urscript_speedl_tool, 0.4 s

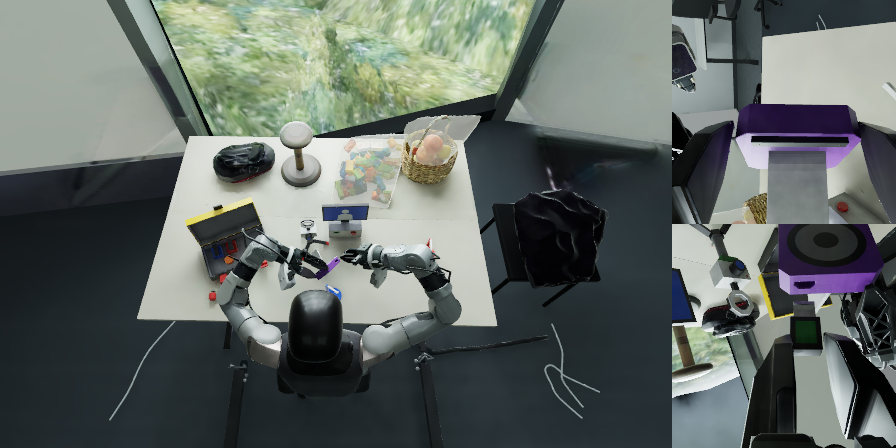R 23 914 395, -74 60 30, -58 -36 -74, 16. L -53 965 360, 85 47 -24, -49 87 -3, 68. Camera 1193, 0 88 47, 100 0 0

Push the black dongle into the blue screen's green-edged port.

speedl(in_tool([-0.014, -0.010, 0.002, -0.01, -0.25, 0.39]), a=5) # right
rq_move(255) # right
speedl(in_tool([-0.001, -0.002, -0.007, 0.13, -0.19, -0.28]), a=5) # left
rq_move(173) # left
